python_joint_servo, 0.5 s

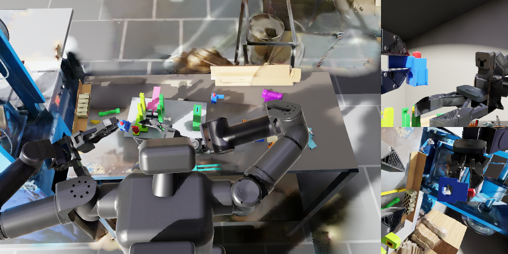R joints 79 -134 -55 -137 -50 -5 -28, 335 123 175, 37 91 -16, 87 -29 40, 56. L joints -91 107 -110 -125 -39 -36 47, 319 195 265, 42 -87 28, 25 -19 -95, 19. Camera -323 -65 1276, 52 -1 -85, -2 -100 0
right.servo_j([1.372, -2.345, -0.955, -2.384, -0.881, -0.092, -0.490])
right.gripper.move(0.056)
left.servo_j([-1.594, 1.862, -1.912, -2.187, -0.685, -0.621, 0.823])
left.gripper.move(0.019)

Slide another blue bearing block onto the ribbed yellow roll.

right.servo_j([1.134, -2.128, -0.977, -2.423, -1.104, -0.008, -0.163])
right.gripper.move(0.058)
left.servo_j([-1.501, 1.986, -1.772, -2.141, -0.639, -0.749, 0.763])
left.gripper.move(0.004)
